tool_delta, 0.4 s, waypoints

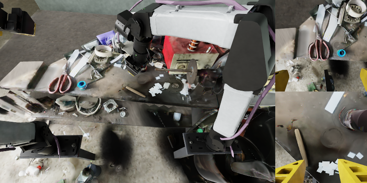R 9 429 378, -7 98 18, 66 -9 75, 42. L -362 241 350, 2 89 45, 100 -2 -1, 94. Camera 547, 1 85 52, 100 -1 0

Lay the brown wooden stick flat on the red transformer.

R488453533504498482492 L500500500
